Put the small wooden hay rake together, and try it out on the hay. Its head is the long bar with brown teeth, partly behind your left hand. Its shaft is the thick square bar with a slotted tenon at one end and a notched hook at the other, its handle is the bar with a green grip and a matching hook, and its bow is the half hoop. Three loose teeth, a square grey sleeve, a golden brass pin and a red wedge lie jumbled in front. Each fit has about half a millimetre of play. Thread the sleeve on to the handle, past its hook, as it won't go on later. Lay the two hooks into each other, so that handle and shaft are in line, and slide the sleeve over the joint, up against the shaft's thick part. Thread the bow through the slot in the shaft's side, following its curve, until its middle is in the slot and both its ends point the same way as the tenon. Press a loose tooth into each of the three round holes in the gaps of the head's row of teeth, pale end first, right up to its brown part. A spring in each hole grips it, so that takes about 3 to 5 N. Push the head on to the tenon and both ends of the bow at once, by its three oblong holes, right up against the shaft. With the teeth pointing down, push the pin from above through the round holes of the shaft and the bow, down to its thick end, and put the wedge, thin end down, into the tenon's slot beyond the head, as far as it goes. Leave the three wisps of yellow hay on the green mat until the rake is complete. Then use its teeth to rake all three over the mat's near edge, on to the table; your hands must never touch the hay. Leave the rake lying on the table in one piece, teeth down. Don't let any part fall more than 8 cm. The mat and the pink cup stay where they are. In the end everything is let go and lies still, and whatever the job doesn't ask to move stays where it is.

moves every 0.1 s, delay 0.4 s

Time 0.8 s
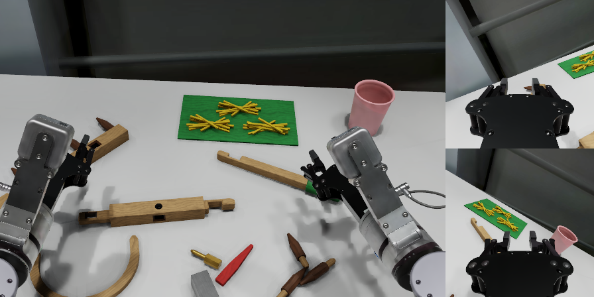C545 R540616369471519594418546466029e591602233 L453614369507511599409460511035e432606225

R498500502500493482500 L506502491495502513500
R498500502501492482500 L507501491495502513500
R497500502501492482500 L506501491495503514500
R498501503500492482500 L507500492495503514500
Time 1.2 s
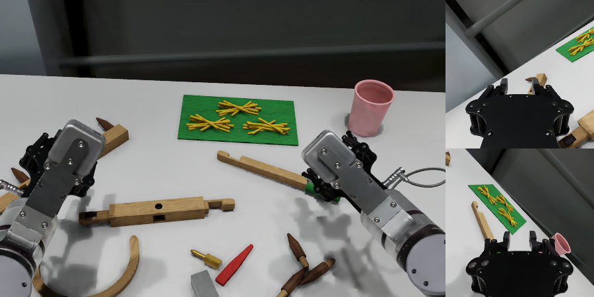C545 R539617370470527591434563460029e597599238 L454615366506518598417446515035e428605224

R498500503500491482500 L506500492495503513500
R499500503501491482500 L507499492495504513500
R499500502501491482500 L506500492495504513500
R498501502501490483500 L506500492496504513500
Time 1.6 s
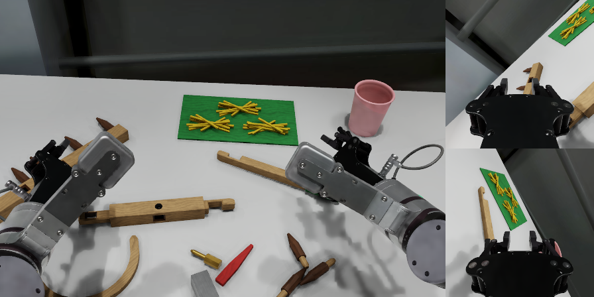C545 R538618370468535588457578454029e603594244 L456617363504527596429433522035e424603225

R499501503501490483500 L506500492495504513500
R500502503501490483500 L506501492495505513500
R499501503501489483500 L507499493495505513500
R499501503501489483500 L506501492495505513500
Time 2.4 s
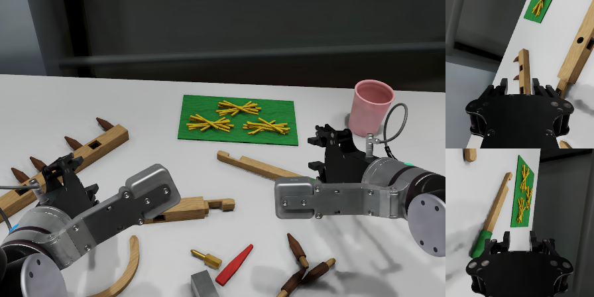C545 R537620371465551579513586451029e612583257 L460619356500543590461417539035e412597232

R501502503501488485500 L504500493495506512500e493491514
R501501503501487485500 L505500493495506512500e496493512
R501502503501487485500 L506501492494506512500
R501502504501487486500 L505500492494507512500
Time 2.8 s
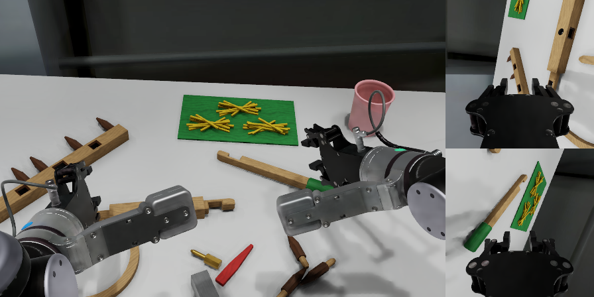C545 R536622371465558573540580456029e613578263 L462620352498550586479415549035e407592239

R500502504501487486500 L504500493495507511500
R500502504501486486500 L504500493495507511500e499495510
R499502503501486487500 L505501492494507511500e502498508
R501502503501486487500 L506502492494507511500
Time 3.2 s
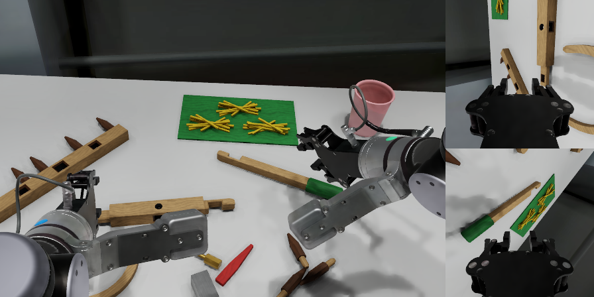C545 R536623372464566566566568468029e613573268 L464621348496558581500419558035e404588246

R500502503501485487500 L507501493494508511500
R500501504501485488500 L506501493494508510500
R499502504501485489500 L505501493494508510500
R499502504501485489500 L505502492493508510500
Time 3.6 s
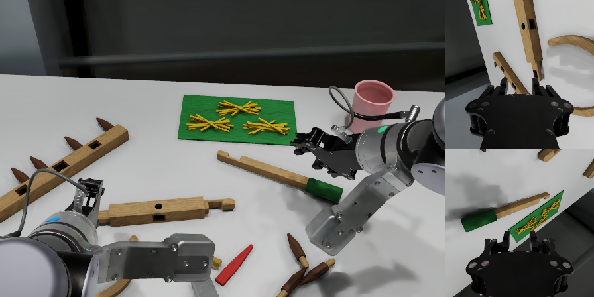C545 R536625373464572560581555482029e612570273 L465622345494563577516424563035e403585250

R499502503501484489500 L505501492494508510500
R500502503501484489500 L506500493494509510500
R500503503501484489500 L506502492493509509500e496478523
R499502503501484490500 L506501493494509509500e493461534
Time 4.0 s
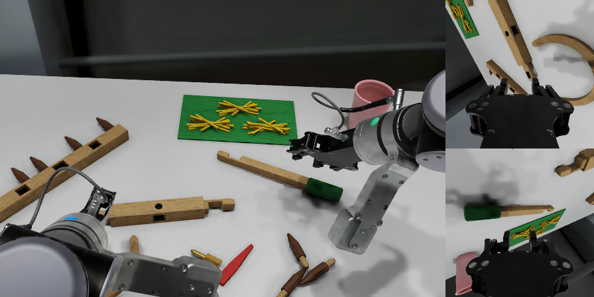C545 R535626373465578552592539505029e610565278 L467624341492571570536436568034e403582256

R499502503501483490500 L501500495494509510500
R500502504500483490500 L501499495494509510500
R500503503500483491500 L502500494494509510500e502464527
R500502504501483492500 L503501495494510510500
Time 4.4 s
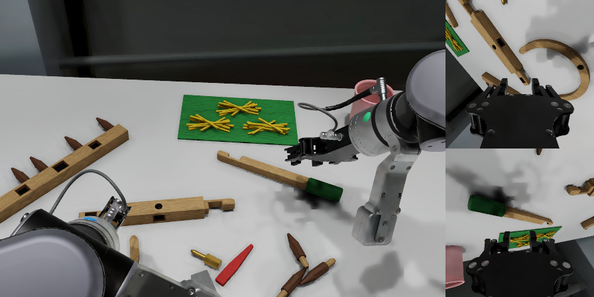C545 R535628373465582545593526525029e608562282 L470625338491576565550447569034e403577262

R501503503501483492500 L503501495494510509500
R501503503500483491500 L503502493493509508500
R501503503500483492500 L503502493493510508500e508476517
R501503504501482492500 L503502494494510508500
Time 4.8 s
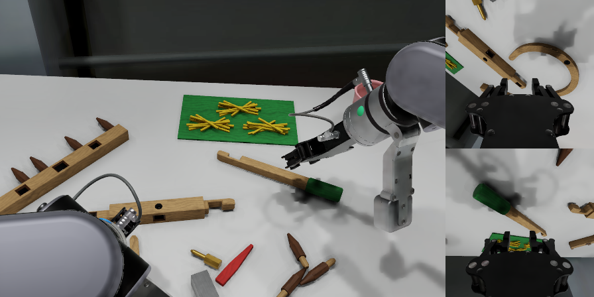C545 R534629374466587536585512551029e604556288 L471626334489581558567463565034e402561274

R502503504501482493500e484478513 L503502495494510508500
R501503503500482493500 L504503493493510508500e510481513
R503503504501482493500 L504503493493510507500e511479514
R502503504500482493500 L504502494493511507500
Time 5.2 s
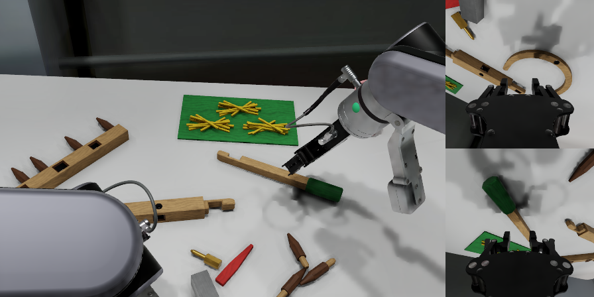C545 R533631374467590528572505569029e599550292 L472627331488585551577476559034e405553280

R502505503500489495500 L502501496495508506500
R502505504501495498500 L501501498497505504500
R502507501 L501502497497504503500e509480509
R501509500500498499500 L501502497497503503500e511475510
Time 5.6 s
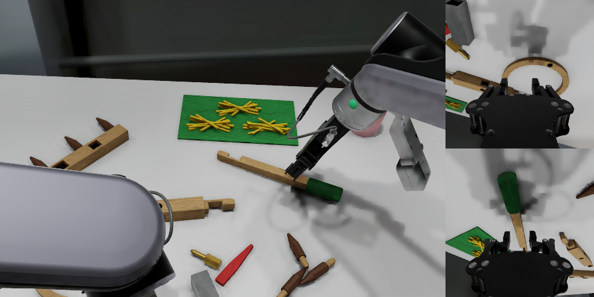C545 R533632375468593519551499586029e593544297 L474629327486589544587490548034e408547284

R500509499499497499500 L500499501498504503500
R500507499 L500499501499503502500
R502504500 Le505489503
R501502500 Le505490503
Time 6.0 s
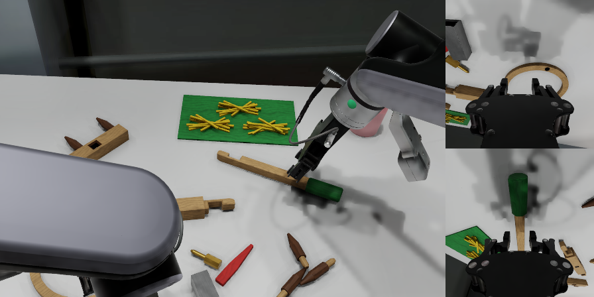C545 R533634376469594518544497590029e589543298 L475630325485590540591497542034e411543287

hold
hold
hold
hold
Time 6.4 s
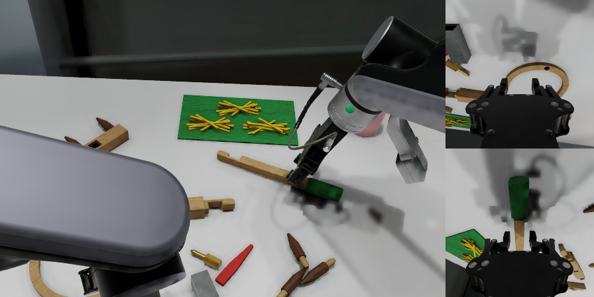C545 R533636376470594516542498591029e587544299 L475630325484591539592500539034e413538289

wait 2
R500504500 L515504500
R499507500498500500500 L529507501
R499509499 L536509500
R500509501 L537510501e542495517
R501509500 L535510501e543490515
R500508500 L529506504
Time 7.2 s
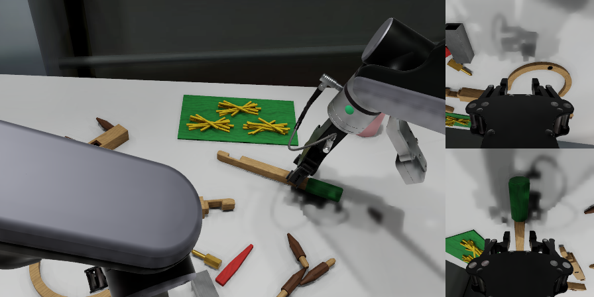C545 R533637376470594516541498591029e587545299 L479631326483590539592500539034e417537291

R500505500 L518504502
R501503501 L514507500
R501502501 L513509500e522493504
L513509499e523490504
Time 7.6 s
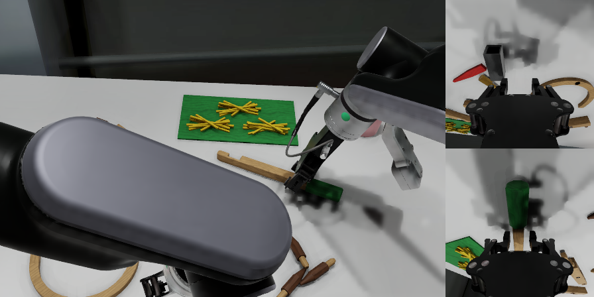C545 R533641376470594514541499591029e584547299 L492634326484591539592500539034e432537297

R500501500 L508505503
L503507501
L499510499
L497511498e506499501
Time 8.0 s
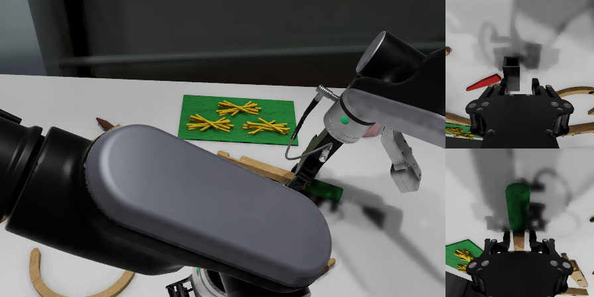C545 R533642376470594515542499591029e584548299 L499637326484591539592499539034e439538298

L498511498e507499501
L500507501
L499505501
L499503499
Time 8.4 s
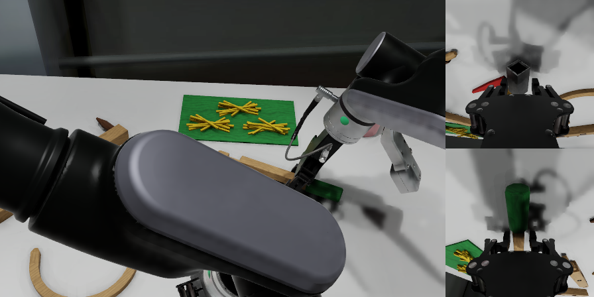C545 R533642376470594514542499591029e584548299 L501640326484591539592499539034e443537299

hold
hold
hold
R500500500499501500472 L500501500500500500466
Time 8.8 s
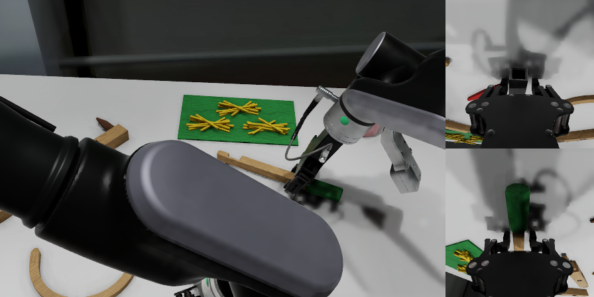C545 R533642376470594515542499591029e584548299 L500642326484591539592500539034e445537299

R500500500499501500472 L500500500500500500466
R499500500500500500482 L500500500500500500478
R499500499500500500485 L500500500500500500479
R500500499500500501485 L500500500500500500479
R500500500499500501485
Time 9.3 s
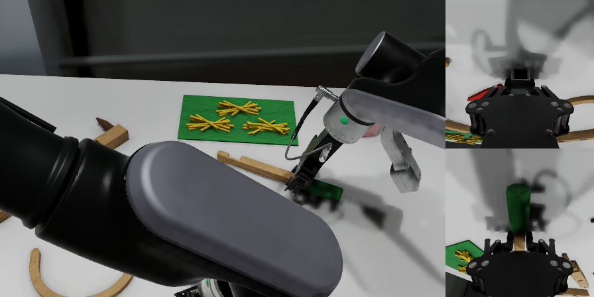C545 R533642376470594514542499591017e584548299 L500642326484591539592500539023e445537299

R500491500 L500488500499501500490
R500482500501500499490 L499475501
R500478499502497500490 L499476506498508500490
R499480498501495501490 L498486509497514500490
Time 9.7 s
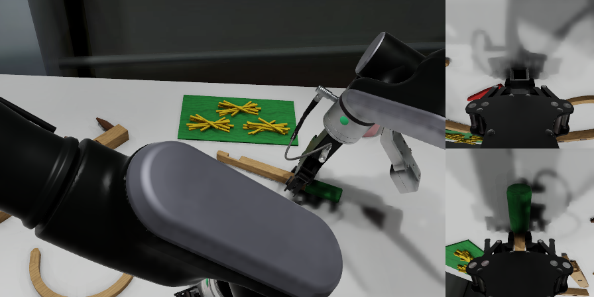C545 R533642376469594514542500591015e584547299 L500643326484591539592500539023e445537299

R500489493500491500490 L495493511496517500490
R500494491500488500490 L494495512496518501490e486484496
R501498488500487500490 L494495513496518501490e487486496
R502498489500487500490 L494495514497518500490
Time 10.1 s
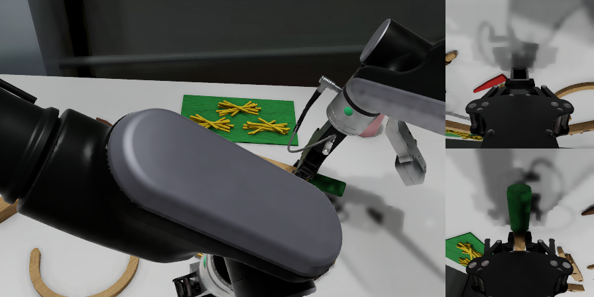C545 R533637375469594514540500592015e586545299 L500636327486592537595501531023e442532299

R501498488500487500490 L493496515497517500490
R501498488500487500490 L492497514497518500490
R501498487500487501490 L493496514498518499490
R501498488500487501490e501488501 L493497514498518499490e484501495
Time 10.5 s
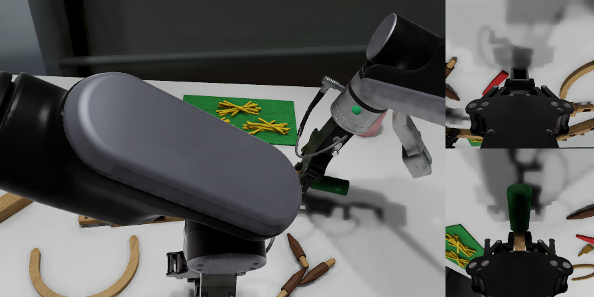C545 R533635369467594507522500598015e588542299 L499635331497594533600503500023e436527297

R501498488500487501490e500486501 L493497514498518500490e484504496
R503498488501487501490 L495498513499517499490
R502498489501489501490 L496498512499518498490
R502499491500490501490 L494498512499518498490
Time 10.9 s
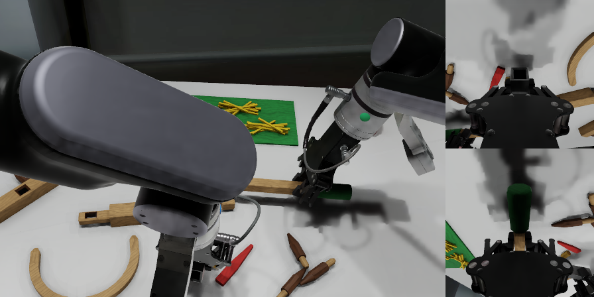C545 R533635365465594501506501600015e589540298 L497634334505596529597502476023e432524296

R500498495500494501490 L493498514500518498490
Re496492502 L493499514500518498490e488509497
Re495491502 L493499513501518499490e488511497
R502498502 L495500512501517497490
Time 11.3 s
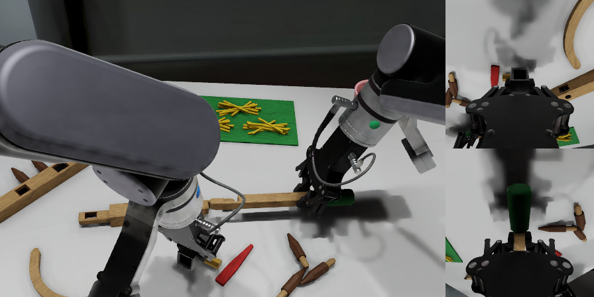C545 R533635360464593496489500599015e590537299 L496634338515596524586499450022e427525294

R501498502 L496500511501518497490
R499498501 L493501512501518498490
L493500513502518497490
L494500513503518497490e496507499
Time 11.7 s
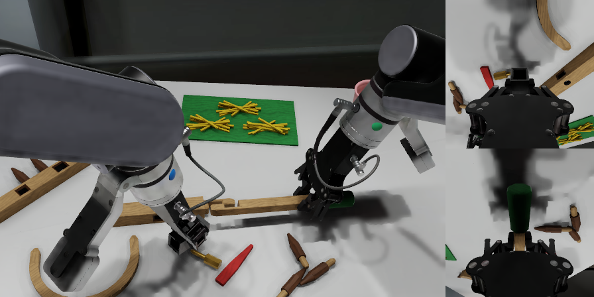C545 R533635359464593494485500599015e589535299 L495634343523595519569498428022e423527293

L493501513504518497490e495510499
L496501512503517495490
L495501512503517496490
L495502511503515497490
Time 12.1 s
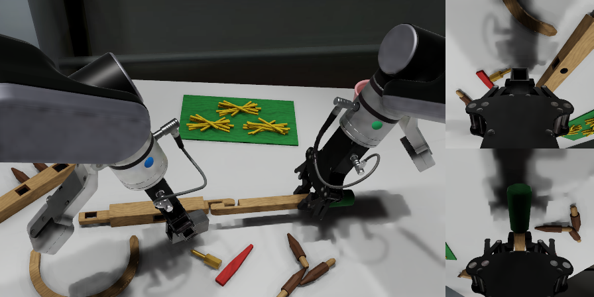C545 R533635359464593494485500599015e589535299 L493634347532594513546496411022e423527293

L497502507502509498490e498511500
L501502504501503500490e497512500
L507500502
L509498502500501499490
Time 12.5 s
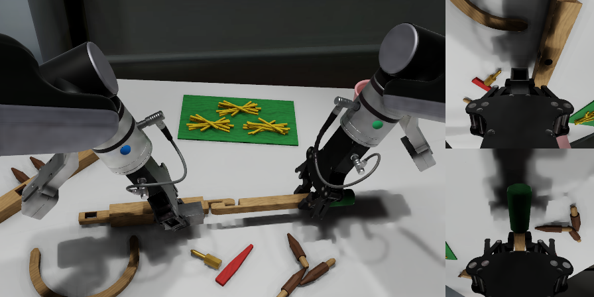C545 R533635359464593495485500599015e589535299 L492634352541591507519499402022e423530293

L509499503
L507499503
L504499502
L502498501
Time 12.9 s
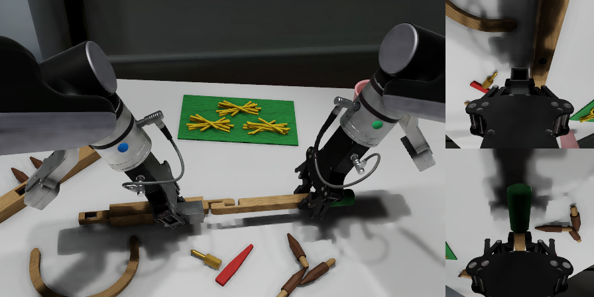C545 R533635359464593495485500599015e589535299 L492635353541591506516500401022e423533294

L501498501
L501499501
L501499500
L501499500
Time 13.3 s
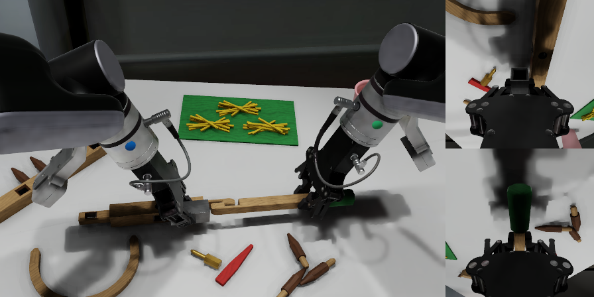C545 R533635359464593495485500599015e589535299 L494635353541591506515500401022e425533294

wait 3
L499499500500500501508
L498498500
L501498501500500502500
L505500501
L509500502
L510500503
L511501503e505507502
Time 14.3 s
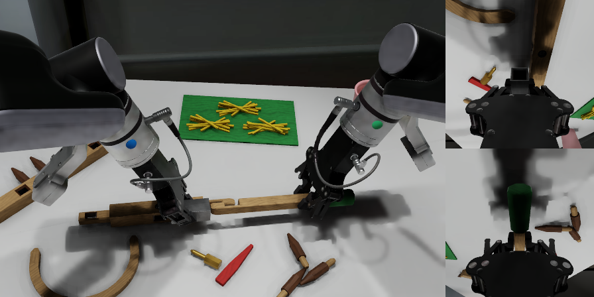C545 R533635359464593495485500599015e589535299 L494635353541591506515500401023e425533294

L513501503e506507502
L514500502
L515500501
L514501502
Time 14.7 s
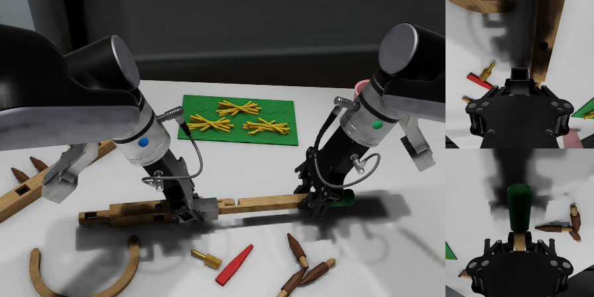C545 R533635359464593495485500599015e589535299 L497634354540592506515500401023e428533295

L515501503
L514501503
L514500503
L516500502
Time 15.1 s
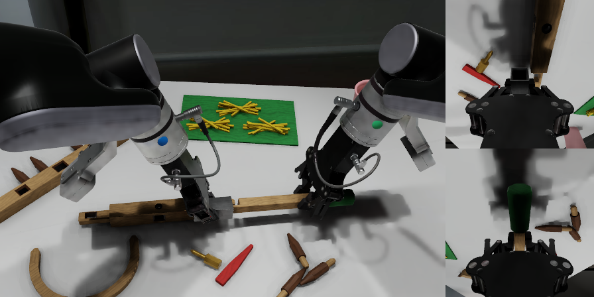C545 R533635359464593495485500599016e589535299 L503634354540591506515500401023e431535296

L515500502
L515501501
L515501501
L510501501
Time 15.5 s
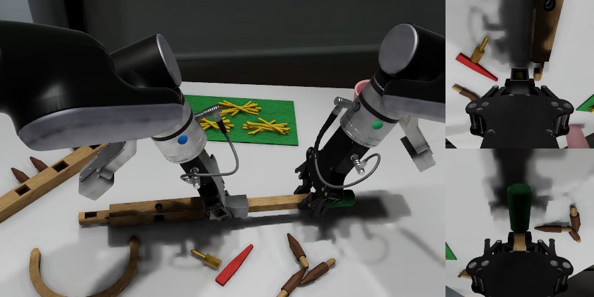C545 R533635359464593494485500599016e589535299 L509635356540592506515500401023e436537298

L508501501
L508501500
L509500500
L506500500
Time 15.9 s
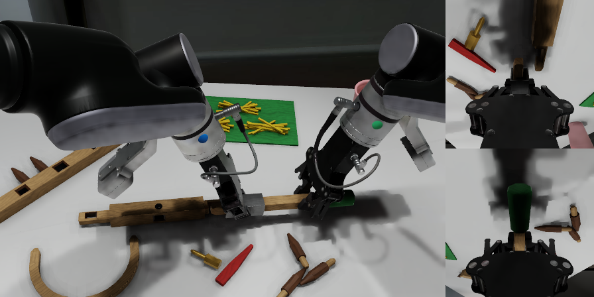C545 R533635359464593494485500599016e589535299 L514635357540591506515500401023e440538298

L506501500
L507501500
L508501500e504507500
L508501500e503508500
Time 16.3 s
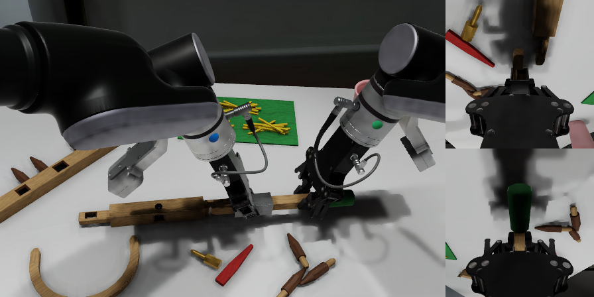C545 R533635359464593494485500599016e589535299 L516635357540592506515500401023e442538299

L505500500
L502500499
hold
hold
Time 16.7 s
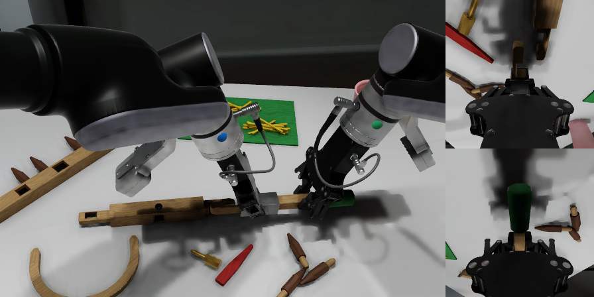C545 R533635359464593494485500599016e589535299 L519635357540592507515500401023e444540299

R502506505500500498490 L502507504500500499500
R503512509 L503513508500501498500
R502510506500500498490 L502511505
R502508505 L500508504500500499500
R502506507500500498490 L500507506
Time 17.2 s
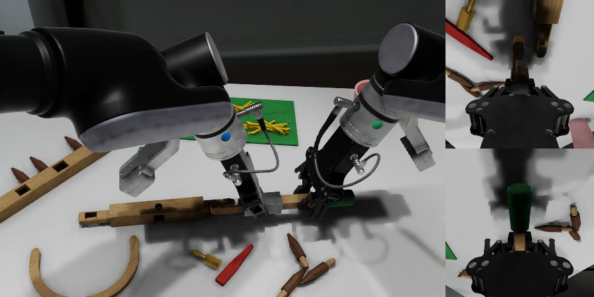C545 R533635359464593495485500599016e588535299 L520635358540591507515500401023e445541299

R501506507 L499506505
R501504505 L499505504
R499503503 L498503502
R498503501 L497503500
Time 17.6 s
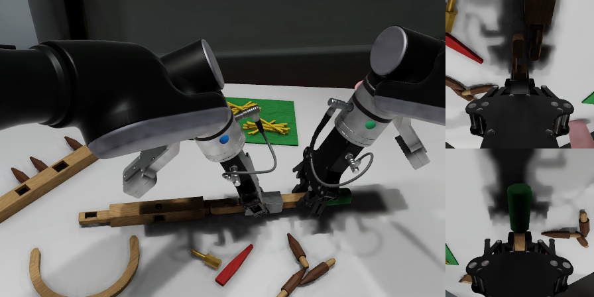C545 R533638362466594495485500599016e584538300 L520638361542590507515500401023e447544299

R498504501 L496504500e497507499
R499504502 L497504501e498509499
R499504502 L498504501
R499504503 L497504502
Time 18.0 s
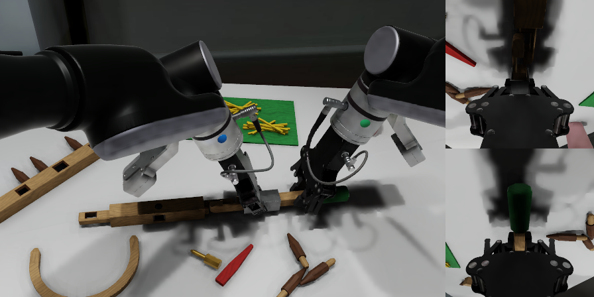C545 R533639364467594495485500599015e581540301 L520640363542590507515500401023e449546299

R499504503 L498504503
R500504504 L499504503
R501503502 L500503502
R501502501
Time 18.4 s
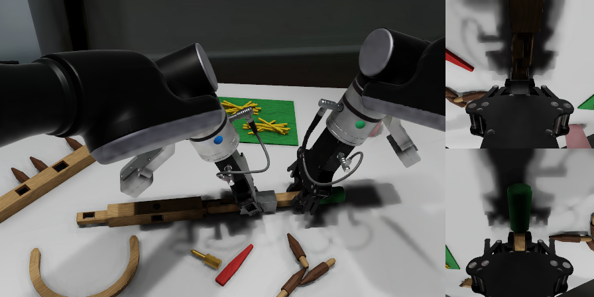C545 R532640365467594495485500599016e580542301 L519641363542590507515500401023e449548298

hold
hold
hold
hold
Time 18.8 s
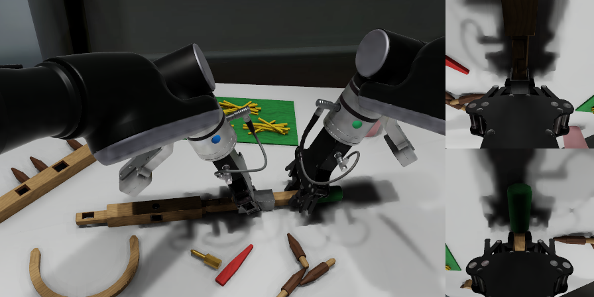C545 R532641366467594495485500599016e577543301 L518642364543590507515500401023e450549298

L498500499
L495500499500500499500
L491500499
L489499499
L488499499
L487499499
